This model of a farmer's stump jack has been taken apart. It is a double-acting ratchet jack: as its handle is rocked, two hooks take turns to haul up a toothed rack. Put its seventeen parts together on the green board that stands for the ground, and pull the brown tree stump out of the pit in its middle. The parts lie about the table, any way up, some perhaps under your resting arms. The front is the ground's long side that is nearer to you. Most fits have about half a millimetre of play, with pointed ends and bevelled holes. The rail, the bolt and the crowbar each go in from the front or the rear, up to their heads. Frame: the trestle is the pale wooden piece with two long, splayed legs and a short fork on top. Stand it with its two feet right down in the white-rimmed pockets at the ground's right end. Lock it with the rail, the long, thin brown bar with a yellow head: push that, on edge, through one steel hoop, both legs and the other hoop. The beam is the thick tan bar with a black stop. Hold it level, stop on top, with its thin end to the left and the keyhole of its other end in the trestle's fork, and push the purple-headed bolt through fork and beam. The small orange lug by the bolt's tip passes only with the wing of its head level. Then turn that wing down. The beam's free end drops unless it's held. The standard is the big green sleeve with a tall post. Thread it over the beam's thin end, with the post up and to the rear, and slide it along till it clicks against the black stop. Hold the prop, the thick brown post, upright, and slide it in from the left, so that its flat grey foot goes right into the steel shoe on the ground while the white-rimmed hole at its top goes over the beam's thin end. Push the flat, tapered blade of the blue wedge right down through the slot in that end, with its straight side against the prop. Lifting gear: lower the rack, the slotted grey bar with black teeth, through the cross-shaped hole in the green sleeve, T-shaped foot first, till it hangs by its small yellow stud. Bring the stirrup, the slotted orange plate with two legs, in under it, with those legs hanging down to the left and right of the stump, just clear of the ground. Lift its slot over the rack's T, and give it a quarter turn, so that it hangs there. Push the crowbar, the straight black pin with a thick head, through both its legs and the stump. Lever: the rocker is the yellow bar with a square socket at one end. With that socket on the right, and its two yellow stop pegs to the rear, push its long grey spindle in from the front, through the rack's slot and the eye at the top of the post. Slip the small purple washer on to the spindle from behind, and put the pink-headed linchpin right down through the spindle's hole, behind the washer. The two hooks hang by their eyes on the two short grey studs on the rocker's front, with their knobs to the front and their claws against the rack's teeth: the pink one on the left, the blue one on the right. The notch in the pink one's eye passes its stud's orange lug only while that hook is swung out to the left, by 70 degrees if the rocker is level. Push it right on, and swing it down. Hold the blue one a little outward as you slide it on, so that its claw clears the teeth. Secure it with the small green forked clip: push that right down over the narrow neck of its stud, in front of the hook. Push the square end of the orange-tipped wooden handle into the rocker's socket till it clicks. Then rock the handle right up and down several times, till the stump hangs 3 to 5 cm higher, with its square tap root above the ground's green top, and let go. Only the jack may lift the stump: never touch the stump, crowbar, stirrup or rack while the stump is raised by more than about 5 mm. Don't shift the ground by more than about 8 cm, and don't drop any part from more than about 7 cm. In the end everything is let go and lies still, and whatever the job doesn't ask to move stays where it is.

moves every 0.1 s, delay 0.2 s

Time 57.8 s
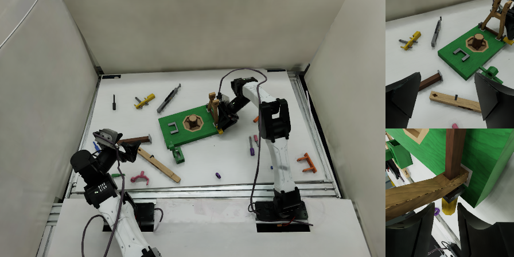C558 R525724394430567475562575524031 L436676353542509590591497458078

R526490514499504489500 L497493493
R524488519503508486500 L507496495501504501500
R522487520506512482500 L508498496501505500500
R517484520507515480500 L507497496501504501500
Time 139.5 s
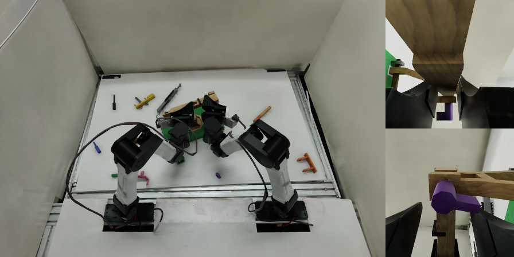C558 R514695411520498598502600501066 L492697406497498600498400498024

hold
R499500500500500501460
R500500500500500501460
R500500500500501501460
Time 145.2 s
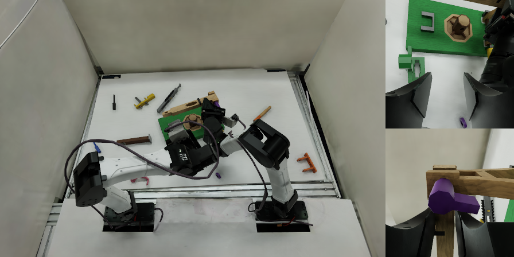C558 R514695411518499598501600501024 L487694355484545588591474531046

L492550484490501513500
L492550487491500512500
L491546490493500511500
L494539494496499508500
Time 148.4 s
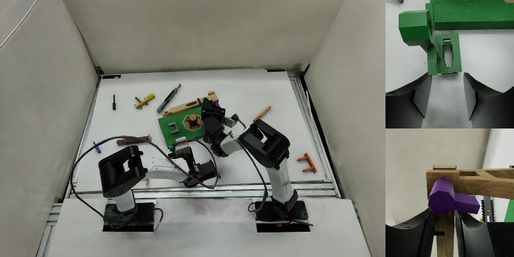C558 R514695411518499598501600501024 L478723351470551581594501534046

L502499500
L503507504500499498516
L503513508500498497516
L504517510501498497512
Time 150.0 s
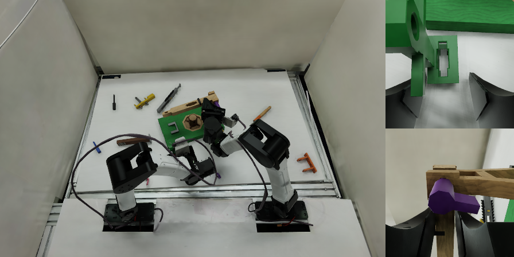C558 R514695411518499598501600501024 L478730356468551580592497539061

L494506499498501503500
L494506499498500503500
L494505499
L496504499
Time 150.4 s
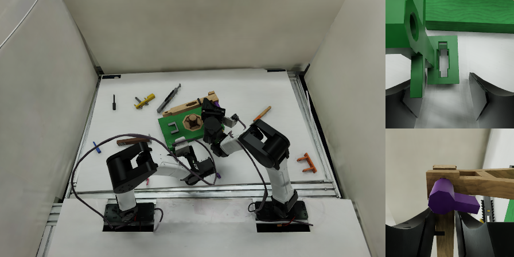C558 R514695411518499598501600501024 L478731356468551580592498538061

L498503499
hold
hold
hold
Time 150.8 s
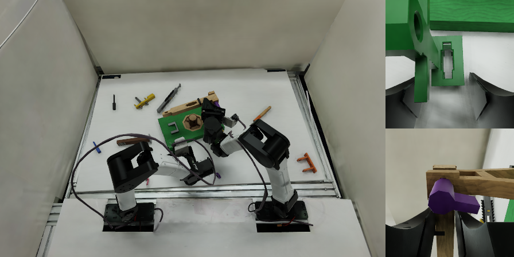C558 R514695411518499598501600501024 L477732356467551580592500538061

hold
hold
L500500500500500499460
L500500500500500499460
L500500500500500499460
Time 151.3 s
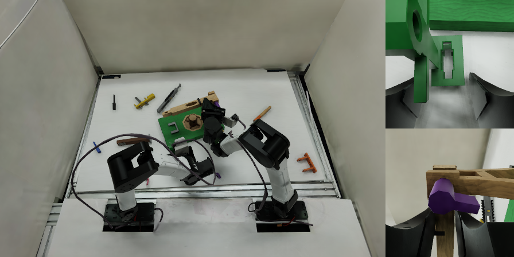C558 R514695411518499598501600501024 L477732356467551580592500538051

L500500499500500500462
L496500498499500502461
L493500497498500504461
L493492494496501505490
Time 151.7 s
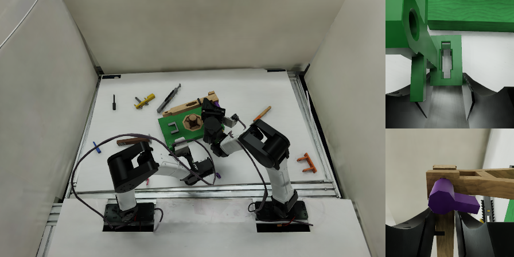C558 R514695411518499598501600501024 L477732356467551580592500538040

L492484492493502506490
L487474491488503508490
L485465492484504507490
L480464495480505506490
L476468496478506506490
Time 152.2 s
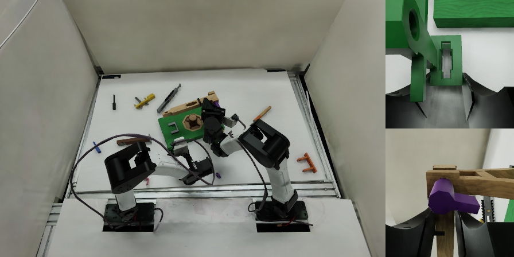C558 R514695411518499598501600501024 L473729353465557575593509537040

L472476494476508507490
L472482492474511507490
L477483493473513505490
L481482496473514502490
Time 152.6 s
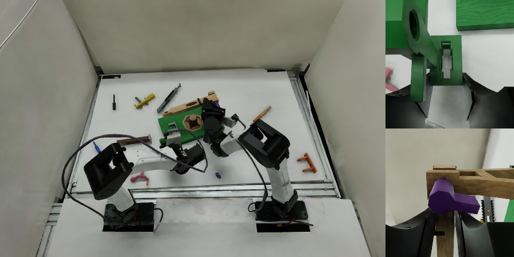C558 R514695411518499598501600501024 L464723352464570561593521531040

L488481501474516500490
L494480505475517497490
L498479508476520494490
L498479509477521492490
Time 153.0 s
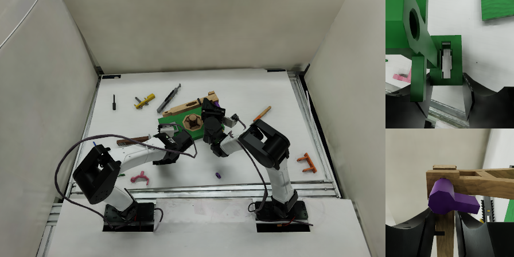C558 R514695411518499598501600501024 L456720352466584542594530517040

L498480509478522490490
L499482509479523488490
L500483510481525486490
L500483510483526484490
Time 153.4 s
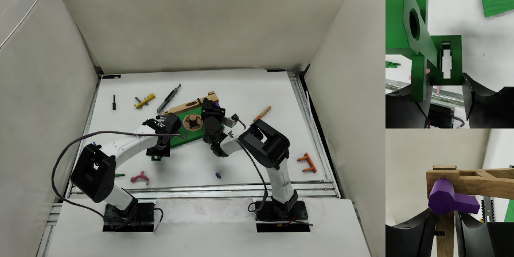C558 R514695411518499598501600501024 L452716355478594527597524498040

L501482511486526482490
L502481512489527480490
L502480513492527478490
L502480514494527477490
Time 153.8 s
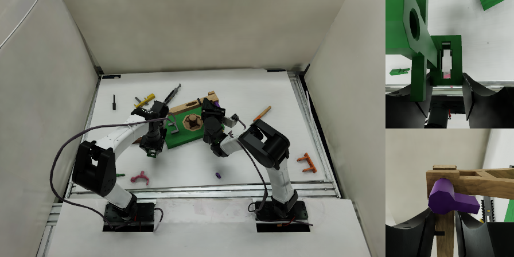C558 R514695411518499598501600501024 L449714358495599513597508477040

L503479515498527476490
L504479515501527475490
L504479515504527474490
L505478515507526473490
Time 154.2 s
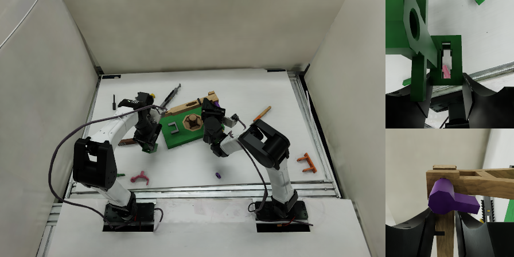C558 R514695411518499598501600501024 L445711362514599505591490459040

L505477517510525473490
L506476517512525472490
L507475518515524472490
L507475519518523472490
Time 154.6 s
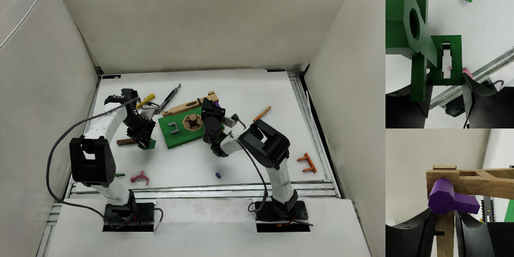C558 R514695411518499598501600501024 L441709366533594504578475443040

L509475520521521473490
L510473522523519474490
L513472526526517475490
L515471529527516475490
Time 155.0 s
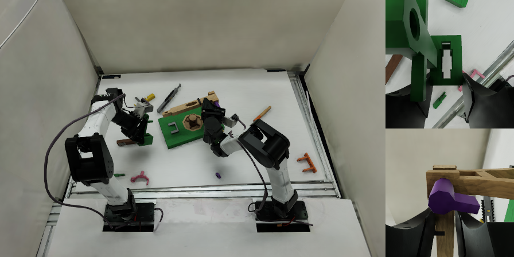C558 R514695411518499598501600501024 L438707370551586509563470428040

L518470532529515476490
L521469535531514476490
L523468538533513477490
L524468538533512478490
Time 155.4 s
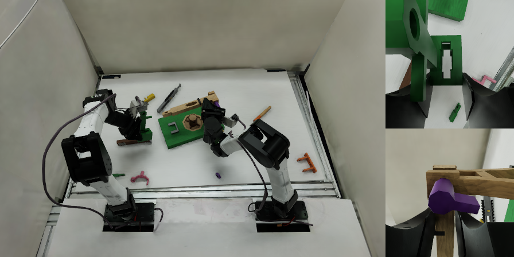C558 R514695411518499598501600501024 L438704375564575517550476417040

L523472530526509481490
L523476524522508483490
L523477520519506484490
L523478518517506485490
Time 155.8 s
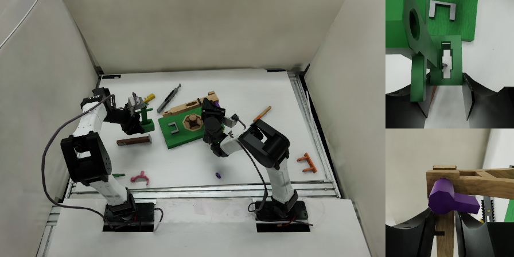C558 R514695411518499598501600501024 L440701383572564526542489410040

L524477514514506487490
L525476511512506488490
L525476508510505489490
L527477505508506489490
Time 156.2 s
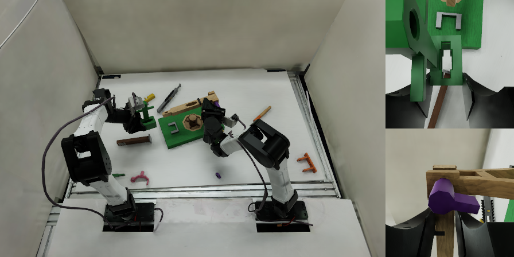C558 R514695411518499598501600501024 L442702386575559530541496409040

L528476504507505489490
L524475504507505489490
L521475503507504489490
L518474503506504489490
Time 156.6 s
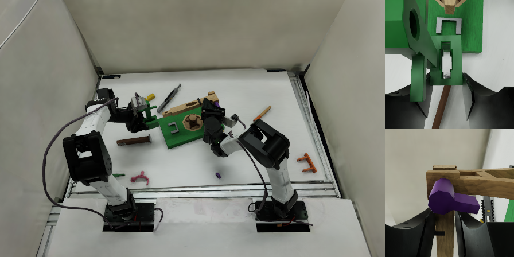C558 R514695411518499598501600501024 L445702387576559529539496408040

L517474503506503489490
L517474502506503489490
L517474502506504489490
L516475502507504490490
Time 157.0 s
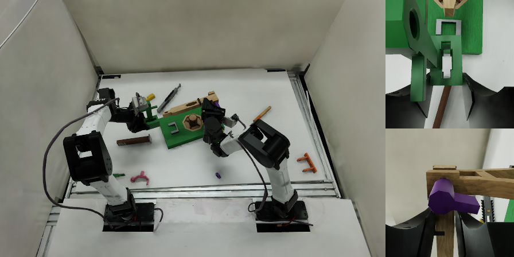C558 R514695411518499598501600501024 L445702387576558529539496408040

L514478501506504491490
L511482502505503493490
L507488502503502495490
L504494502501501497490
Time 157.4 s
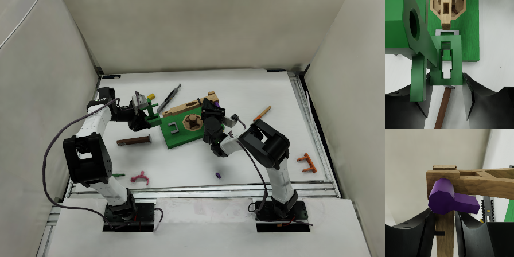C558 R514695411518499598501600501024 L448698387580552530536498407040

L501497502
L499498502
L499499502
L499501501
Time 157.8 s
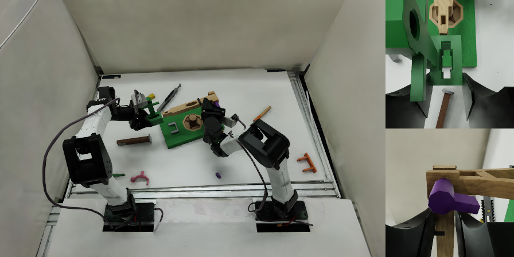C558 R514695411518499598501600501024 L450696388582549530535498407040

L499503500
L499503500
L499503500
L499503500
L499503500
L499503500
L500503501500501501490
L502503503
L502503503
L501503502
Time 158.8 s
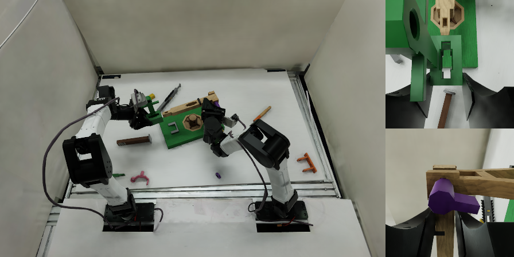C558 R514695411518499598501600501024 L450695388582549530535499406040

L500503501
L499503501
L499503501
L499503501
L499503501
L499503501
L499502501
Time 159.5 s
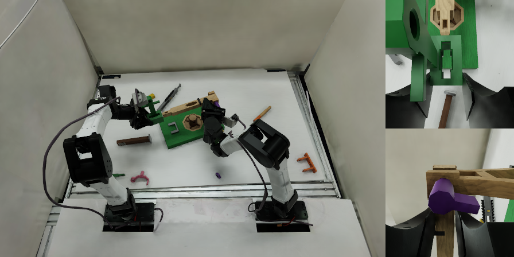C558 R514695411518499598501600501024 L450696388582549529535498406040

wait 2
L501501501
L502501502
L504501502
L504501503
L503501502
